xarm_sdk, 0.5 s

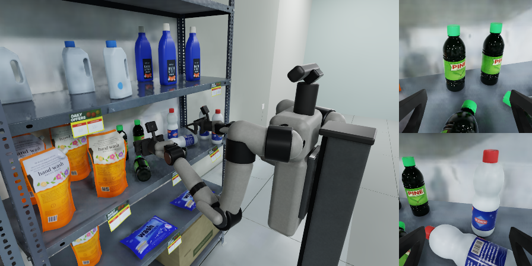R 656 -193 155, 98 20 -7, 20 -98 0, 89. L 657 137 155, 98 -20 -7, -21 -98 0, 89. Base. Camera -150 733 552, 59 -73 -34, -78 -63 0
right.set_servo_cartesian([656.1, -192.8, 155.4, -179.5, -86.0, 11.3])
right.set_gripper_position(840)
left.set_servo_cartesian([657.2, 137.3, 155.0, 178.4, -85.9, -10.2])
left.set_gripper_position(843)
base.move(0.0, 0.0, 0.0)

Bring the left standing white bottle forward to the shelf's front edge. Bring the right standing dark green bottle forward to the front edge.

right.set_servo_cartesian([656.0, -192.9, 155.2, -179.4, -86.0, 11.2])
left.set_servo_cartesian([657.2, 137.3, 154.9, 178.5, -85.8, -10.3])
base.move(23.5, 11.4, -0.3)
